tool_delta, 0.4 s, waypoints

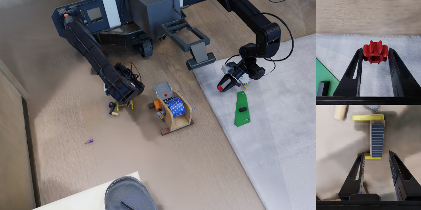R -165 1061 685, -16 99 -1, -13 -1 99, 36. L 321 1039 727, -65 63 -42, -40 18 90, 33. Camera 1129, 0 86 52, 100 0 0

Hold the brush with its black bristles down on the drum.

R501500500500500500501 L554492587507539520489
